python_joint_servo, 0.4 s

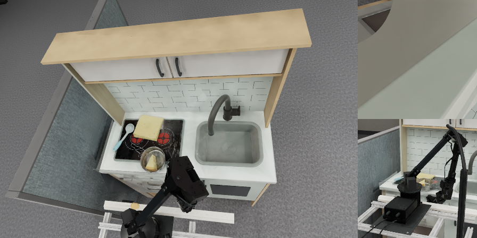R joints -55 45 57 -97 -49 47, 175 -35 4, 48 60 -63, -3 73 68, 41. Camera 8 -250 828, 47 23 -85, 14 -97 -19
arm.servo_j([-0.954, 0.786, 0.988, -1.694, -0.862, 0.828])
arm.gripper.move(0.041)

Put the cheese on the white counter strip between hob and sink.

arm.servo_j([-0.950, 0.782, 0.984, -1.702, -0.870, 0.857])
arm.gripper.move(0.056)
